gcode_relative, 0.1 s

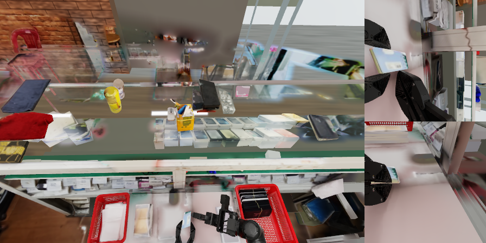R 358 -50 12, 26 71 -66, -6 -67 -74, 0. L 318 -14 8, 94 -10 -33, -11 -99 0, 44. Camera 145 4 1130, 62 2 -78, 3 -100 0

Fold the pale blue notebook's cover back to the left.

T1 G91 G1 X0.0 Y-0.6 Z0.3
T2 G91 G1 X0.0 Y0.0 Z0.0 A0.0 B0.0 C0.0 S40.3
